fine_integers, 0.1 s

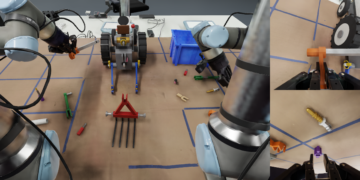R 378 -482 68, -44 -54 -72, 79 -61 -3, 27. L 531 251 177, 52 -21 -82, 13 -94 33, 11. Camera -127 -1 562, 71 -5 -70, -5 -100 1
37778,-48216,6842,23781,11897,-9822,2653,53131,25101,17684,27358,3148,7500,1057

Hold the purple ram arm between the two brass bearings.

37602,-49102,6322,23397,11596,-10230,2641,52102,20423,20492,27365,850,13279,0
